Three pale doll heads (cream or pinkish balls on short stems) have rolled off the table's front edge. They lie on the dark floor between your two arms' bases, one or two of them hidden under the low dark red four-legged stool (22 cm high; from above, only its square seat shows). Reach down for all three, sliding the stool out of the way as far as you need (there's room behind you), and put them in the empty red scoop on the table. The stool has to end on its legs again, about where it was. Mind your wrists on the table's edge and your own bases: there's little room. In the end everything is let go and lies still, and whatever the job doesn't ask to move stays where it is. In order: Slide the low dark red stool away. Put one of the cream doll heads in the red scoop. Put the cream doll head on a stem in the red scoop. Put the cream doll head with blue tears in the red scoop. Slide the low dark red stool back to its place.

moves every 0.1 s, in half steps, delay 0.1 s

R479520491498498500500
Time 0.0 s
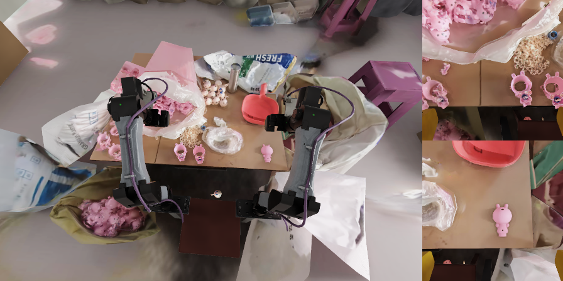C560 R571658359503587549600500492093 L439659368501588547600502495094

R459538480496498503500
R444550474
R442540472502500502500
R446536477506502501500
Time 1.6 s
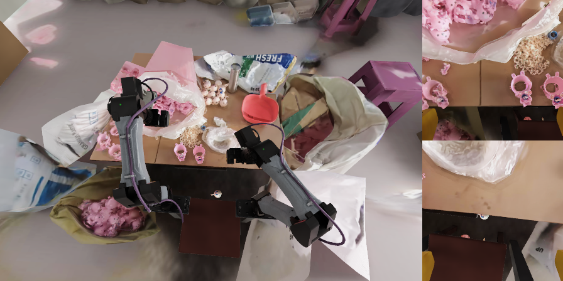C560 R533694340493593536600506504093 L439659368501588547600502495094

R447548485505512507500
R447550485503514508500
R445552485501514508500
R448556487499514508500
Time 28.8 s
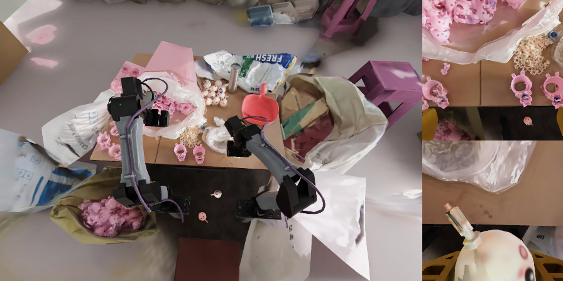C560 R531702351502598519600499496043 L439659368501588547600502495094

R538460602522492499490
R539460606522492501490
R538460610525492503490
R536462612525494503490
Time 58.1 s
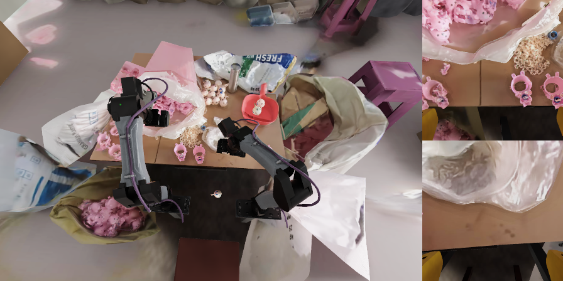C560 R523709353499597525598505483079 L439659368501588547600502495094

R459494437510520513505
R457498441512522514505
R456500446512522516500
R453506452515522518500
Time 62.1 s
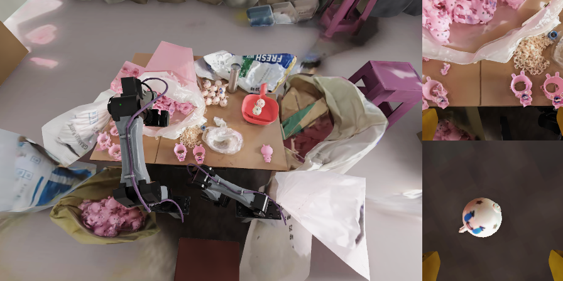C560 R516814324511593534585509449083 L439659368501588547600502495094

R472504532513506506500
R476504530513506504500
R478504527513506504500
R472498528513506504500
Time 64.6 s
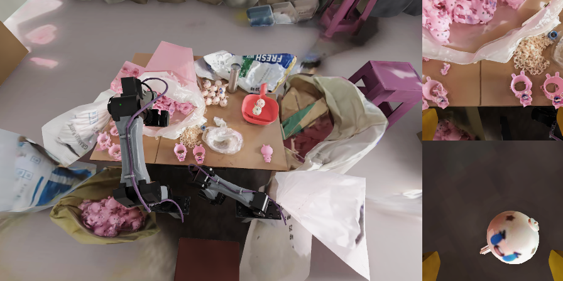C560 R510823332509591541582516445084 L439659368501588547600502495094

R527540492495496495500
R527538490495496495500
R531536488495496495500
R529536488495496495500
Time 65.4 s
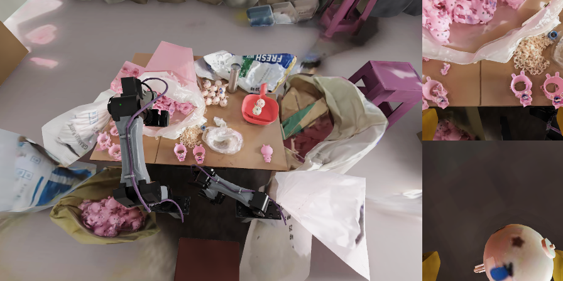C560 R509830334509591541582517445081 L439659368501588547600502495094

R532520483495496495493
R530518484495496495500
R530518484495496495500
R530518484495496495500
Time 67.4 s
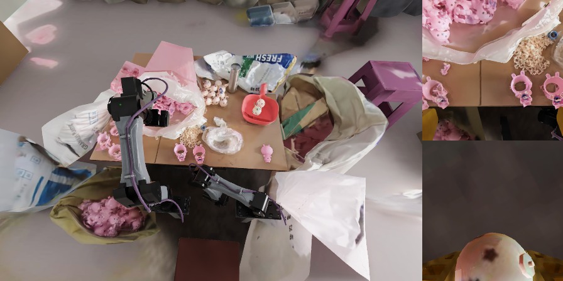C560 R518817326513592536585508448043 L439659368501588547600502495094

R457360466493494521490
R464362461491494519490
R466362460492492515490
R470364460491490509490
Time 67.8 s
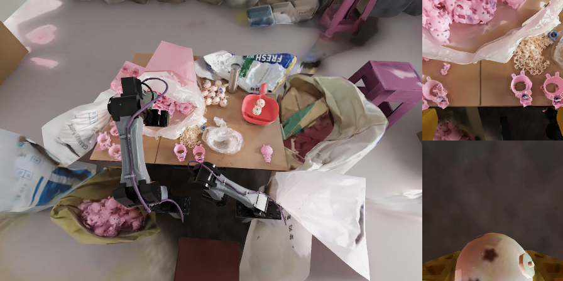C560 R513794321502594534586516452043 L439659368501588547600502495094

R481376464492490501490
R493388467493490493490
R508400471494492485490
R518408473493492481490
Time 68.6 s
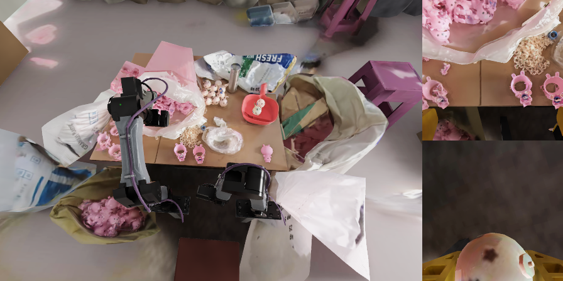C560 R505758316493594532590520461043 L439659368501588547600502495094

R515392504501486480490
R519386509501486480490
R533378522501486480490
R545372532501488480490
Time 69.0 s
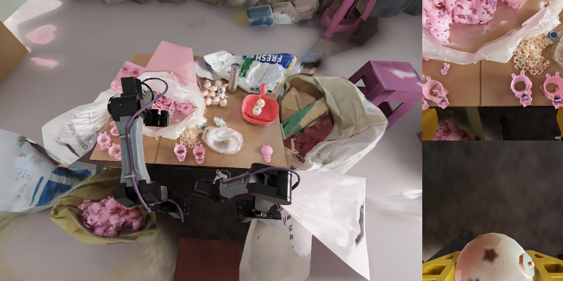C560 R503743316493595532593518467043 L439659368501588547600502495094

R557368547501488480490
R564368552501486480490
R573374558499484480490
R577378562497482480490
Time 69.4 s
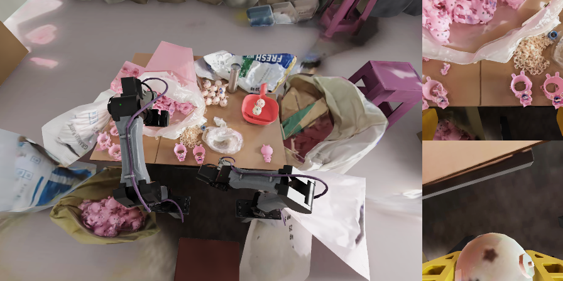C560 R508723326496594534594516468043 L439659368501588547600502495094

R573396556494482485490
R564410550494480487490
R554426543495480491490
R546432542495480493490
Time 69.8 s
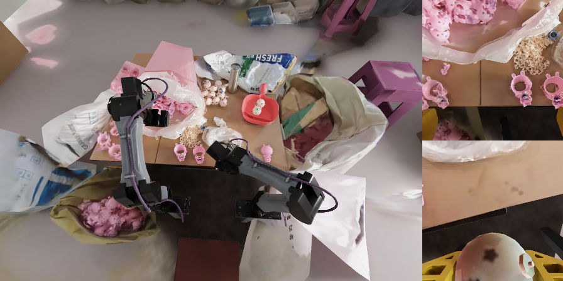C560 R519709339501594533595509470043 L439659368501588547600502495094

R543436548497482496490
R540440555498482498490
R538448555498484498490
R537454559498484498490
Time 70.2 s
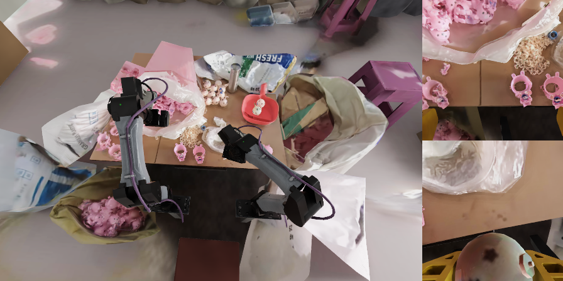C560 R526702347502594533596507472043 L439659368501588547600502495094

R535454562500484498490
R533456564500484500490
R531460566502484500490
R534462568502484500490
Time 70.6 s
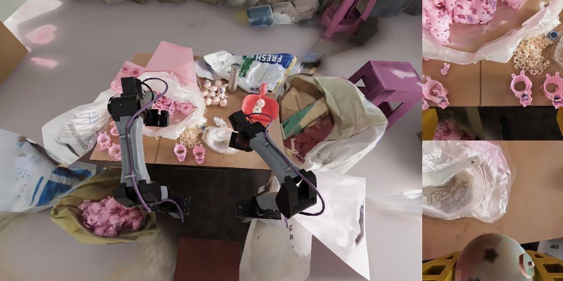C560 R534698359504595531597505475043 L439659368501588547600502495094

R532464568502484500490
R532466572502486502490
R533468574502486502490
R532472572502486502490
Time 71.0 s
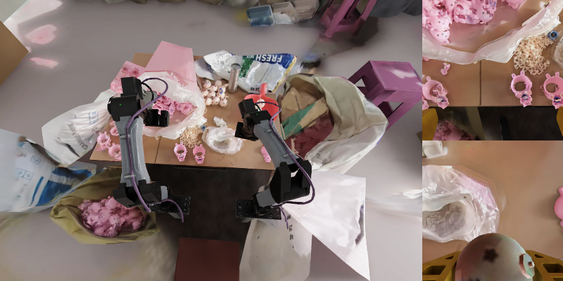C560 R542696371504595531598503478043 L439659368501588547600502495094

R532474572502486502490
R532476572504486501490
R532476572504488501490
R534480572502488502490
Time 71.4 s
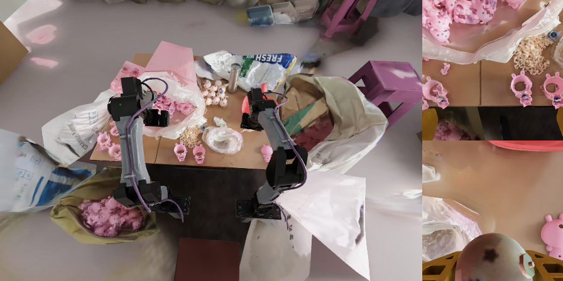C560 R549695383504595530598502481043 L439659368501588547600502495094

R535482576502488502490
R535484574502490502490
R534490570502490500490
R536492570502490500490
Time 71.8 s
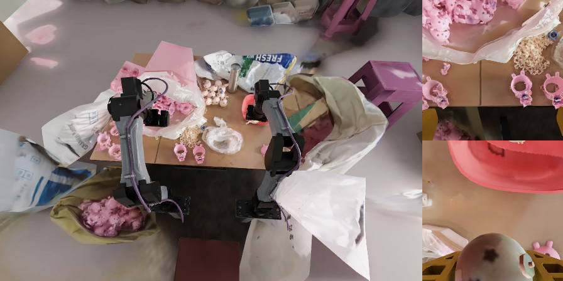C560 R556696396504595530599501484043 L439659368501588547600502495094

R536494568500490502490
R536504568500490502490
R535512566500490502490
R533518560500490502490
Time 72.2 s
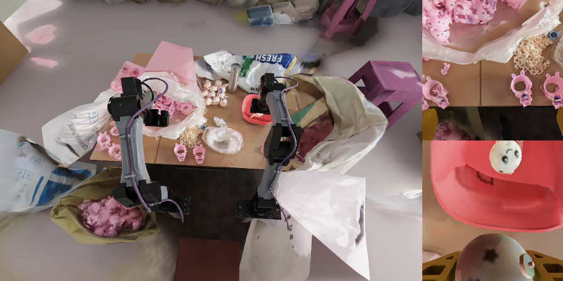C560 R564698408505595530599499487043 L439659368501588547600502495094

R528530555500490502490
R525538551500492502490
R523544547500492502490
R516548544504494501490
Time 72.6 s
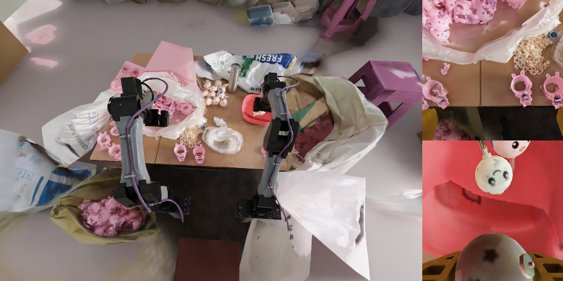C560 R570707416504596527599498490043 L439659368501588547600502495094

R511544539506494503490
R505536538510496503490
R503536534510496503490
R502536528508498503490
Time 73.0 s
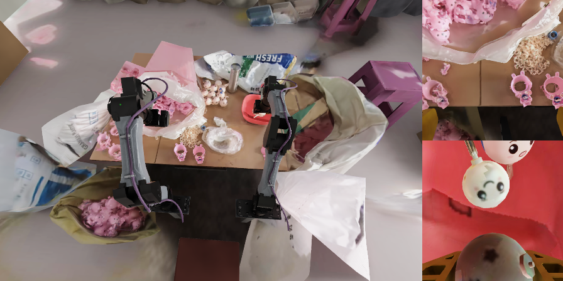C560 R572715419504597526600498491043 L439659368501588547600502495094

R501532524506498503490
R501526522506498503490
R499520518508498503490
R498520516506498503490
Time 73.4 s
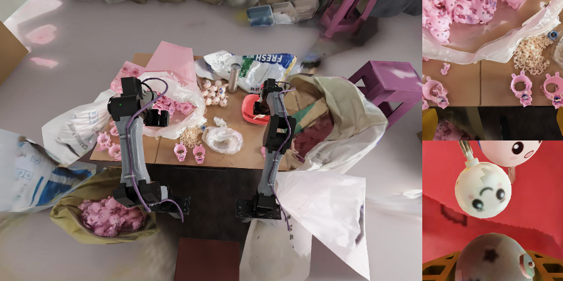C560 R573720420504597526600498492043 L439659368501588547600502495094

R496518517507498505490
R497512521509500505490
R499516518508500503490
R498514514506500503520
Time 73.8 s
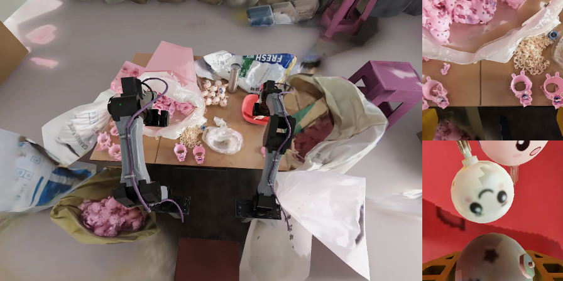C560 R573723420504596526600498492043 L439659368501588547600502495094

R498508514506500503520
R498502516506500503515
R498502514506500503500
R498502512505500503500
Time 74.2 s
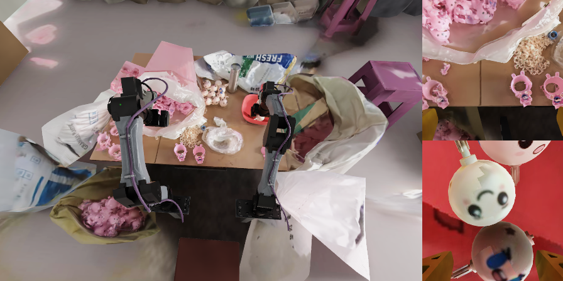C560 R573724421504596527600498492062 L439659368501588547600502495094

R498502512505500503500
R497502510
R497500508
R499496506
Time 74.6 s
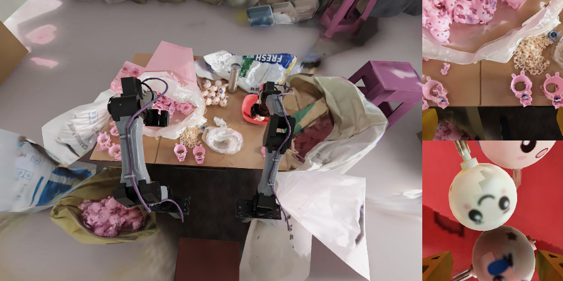C560 R573725421503596527600499493062 L439659368501588547600502495094

R499496506
R499496504
R500496502
R498496502
R500496502
R500496502
R500496502
R500496502
R500496502
R500496502
R500496502
R500496502
hold
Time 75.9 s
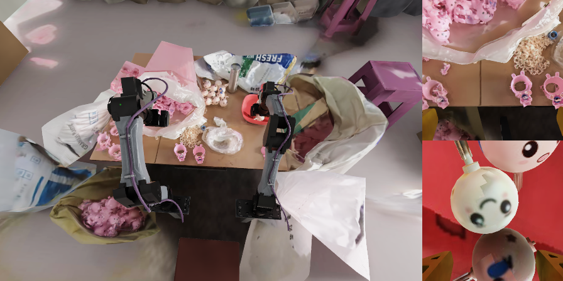C560 R573725422503596528600500493062 L439659368501588547600502495094

hold
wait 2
R497464496
R497430494500498500500
R486394472497490496500
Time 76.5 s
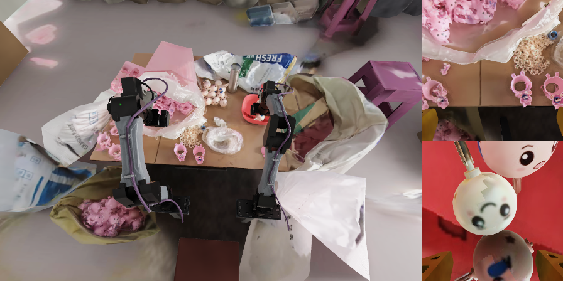C560 R573722423503595530600499493062 L439659368501588547600502495094

R474378443493482495500
R462390414491474493500
R456386403493468491500
R448402400496462488500
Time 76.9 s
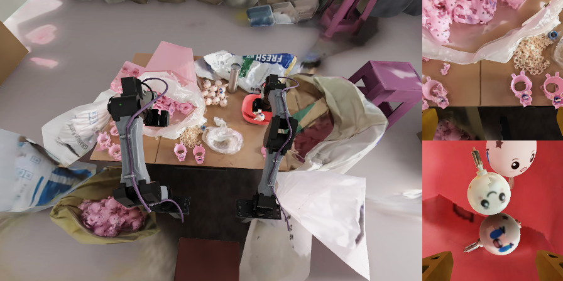C560 R572710420503595530600498498062 L439659368501588547600502495094

R441430395494460487500
R443458393490460487500
R449472394490460485506
R453474396492460485506
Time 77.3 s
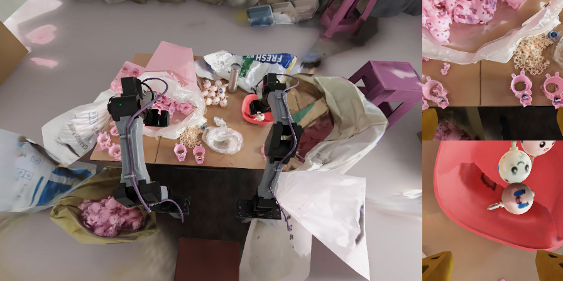C560 R564699407501595530599494515063 L439659368501588547600502495094

R455472397494460485500
R456472399498460484500
R458476399498460484500
R462482400498462482500
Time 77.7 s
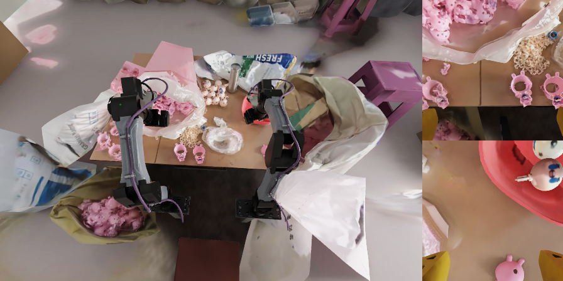C560 R556697394499596527594492533067 L439659368501588547600502495094

R464484404499462482508
R466490404498462482508
R468492403498462482505
R468494403498462484505
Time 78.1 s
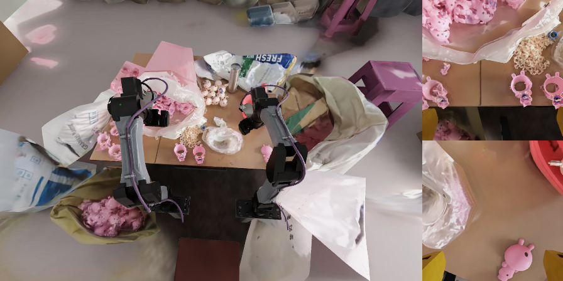C560 R549696381499597525586488549075 L439659368501588547600502495094

R469498397496464484505
R473500397496464482500
R475504394494464483505
R477508390494464483500
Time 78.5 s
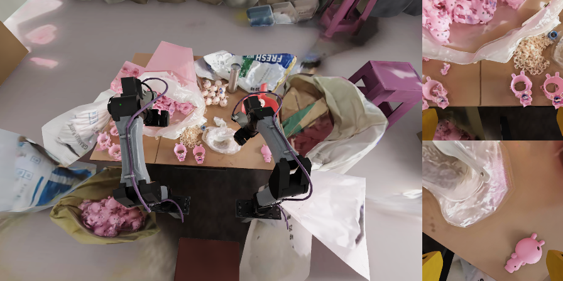C560 R542695369498597526575485564080 L439659368501588547600502495094

R481510390492466483500
R484514385490466483500
R486514387489466481500
R488518387489466481500
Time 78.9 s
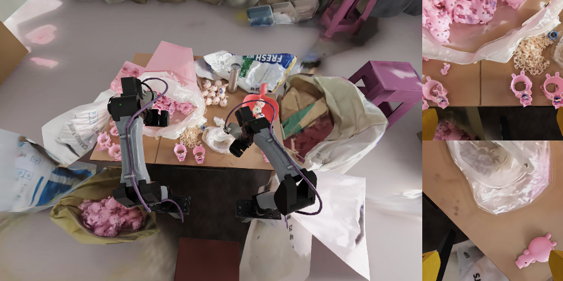C560 R536696356496597525562483576083 L439659368501588547600502495094

R490520386489466481506
R494522386489468481506
R498522387489470481500
R501524389489472481500
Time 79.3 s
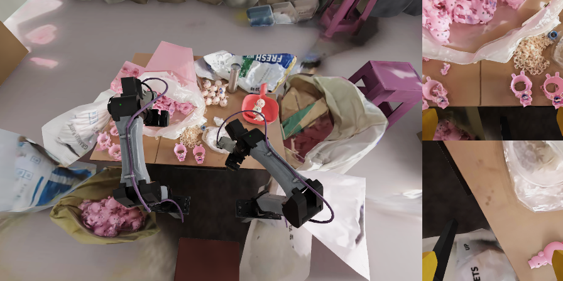C560 R529698343495598522545483588088 L439659368501588547600502495094

R505526390492474483500
R507526392492474483500
R510526396492476483500
R510528400494476483500
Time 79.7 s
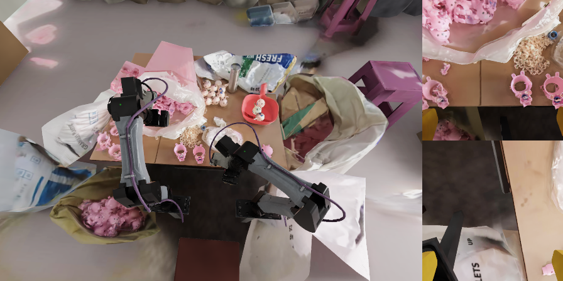C560 R524700330494598518529484594088 L439659368501588547600502495094

R514530401493478481500
R517530405496478482500
R518530409496480482500
R518530413498480484500
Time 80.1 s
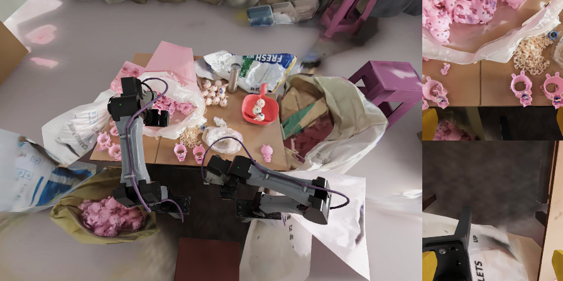C560 R518703315494599513511488599088 L439659368501588547600502495094

R518532415498482484500
R519534419498482484500
R515536423498482484500
R512540424498480486500
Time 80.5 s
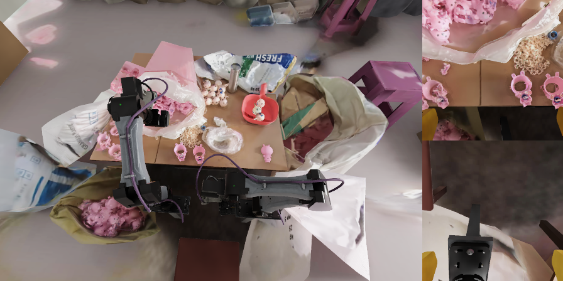C560 R515707298496599510492490599088 L439659368501588547600502495094

R505540423499478490500
R501540423497478492500
R497540424495478495500
R495540424495478495500
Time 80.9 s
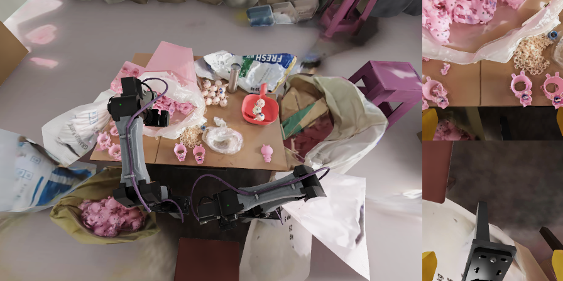C560 R513711285499600508476492597088 L439659368501588547600502495094

R495540424495478497500
R495540422495476497500
R493538422496476499500
R489536421496476499500
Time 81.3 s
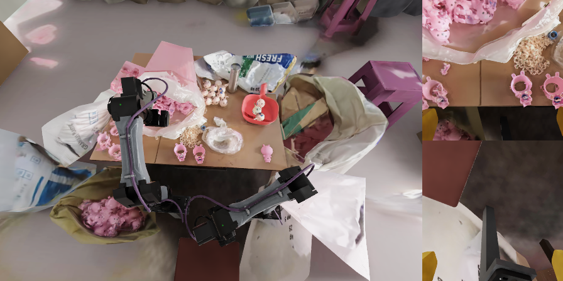C560 R510718273500600506461495592088 L439659368501588547600502495094

R485532419494474501500
R480528418492474503500
R480528418493474505500
R482530418492472503500
